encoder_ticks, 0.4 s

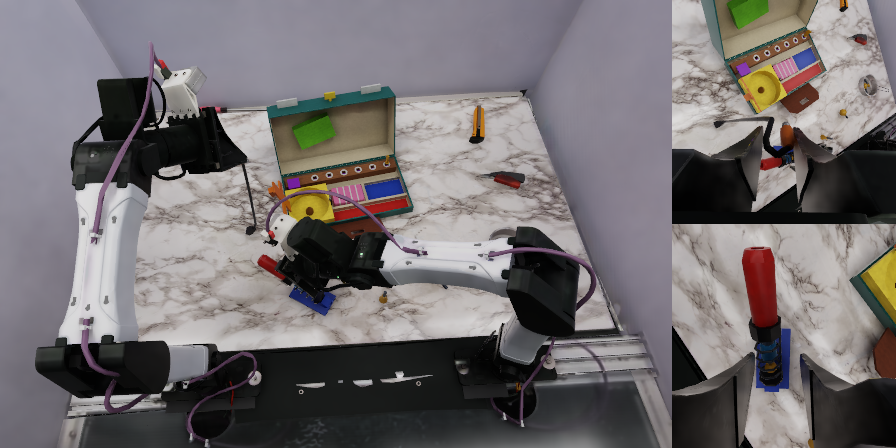R joints 66 100 70 -16 5 2, 190 105 108, 33 60 -73, 88 -48 1, 45. L joints 0 78 92 -54 34 -6, 330 208 329, 63 -55 -54, -35 -83 43, 29. Camera -127 40 890, 48 -1 -88, -5 -100 -2
2804,3186,2848,1866,2101,2075,45,2045,2937,3099,1434,2435,1975,29

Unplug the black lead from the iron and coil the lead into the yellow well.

2771,3193,2984,1494,2059,2107,36,1847,2823,3025,1675,2171,1965,0
